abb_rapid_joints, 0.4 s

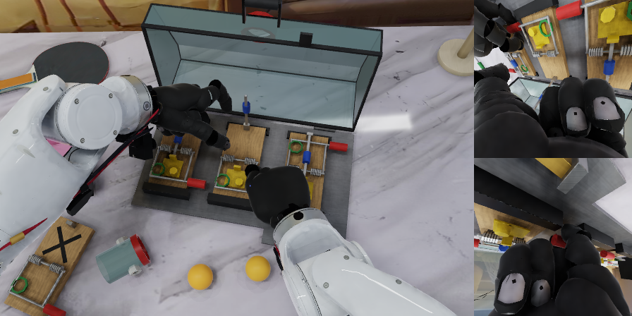R joints -75 -65 30 -87 -60 29 5, 453 -19 23, 22 26 -94, -97 17 -18, 10, tips -49 -118 188, -39 -136 193, -50 -116 104, -25 -109 113, -14 -107 107. L joints 58 -66 -54 -70 28 -4 -38, 531 62 99, -24 -71 -66, 94 0 -34, 71, tips -44 95 213, -29 179 219, -23 116 122, -2 109 119, 11 106 111. Camera 158 -5 698, 47 4 -88, 2 -100 -4
T_ROB_R: MoveAbsJ [-75.2,-64.9,30.2,-87.4,-60.2,29.3,4.7], vmax, fine, tool0;
T_ROB_R: g_MoveTo 10.4;
T_ROB_R: Set_thumb [-49.4,-118.4,188.2];
T_ROB_R: Set_index [-38.8,-135.9,193.3];
T_ROB_R: Set_middle [-49.7,-115.7,103.7];
T_ROB_R: Set_ring [-25.4,-108.5,112.8];
T_ROB_R: Set_little [-14.1,-106.5,107.5];
T_ROB_L: MoveAbsJ [58.0,-66.2,-53.5,-69.7,27.8,-4.5,-37.7], vmax, fine, tool0;
T_ROB_L: g_MoveTo 71.3;
T_ROB_L: Set_thumb [-44.1,95.1,213.5];
T_ROB_L: Set_index [-28.8,178.6,218.8];
T_ROB_L: Set_middle [-23.3,116.2,121.6];
T_ROB_L: Set_ring [-2.4,109.4,119.2];
T_ROB_L: Set_little [11.2,106.1,111.4];

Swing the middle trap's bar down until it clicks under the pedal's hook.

T_ROB_R: MoveAbsJ [-74.0,-63.9,30.5,-90.8,-60.5,29.9,8.3], vmax, fine, tool0;
T_ROB_R: g_MoveTo 0.0;
T_ROB_R: Set_thumb [-49.5,-118.3,188.2];
T_ROB_R: Set_index [-38.9,-136.1,193.4];
T_ROB_R: Set_middle [-49.8,-115.8,103.6];
T_ROB_R: Set_ring [-25.4,-108.6,112.7];
T_ROB_L: MoveAbsJ [58.0,-66.2,-53.5,-69.9,27.7,-4.4,-37.7], vmax, fine, tool0;
T_ROB_L: g_MoveTo 73.9;
T_ROB_L: Set_thumb [-43.3,95.9,213.5];
T_ROB_L: Set_index [-28.6,178.4,218.8];
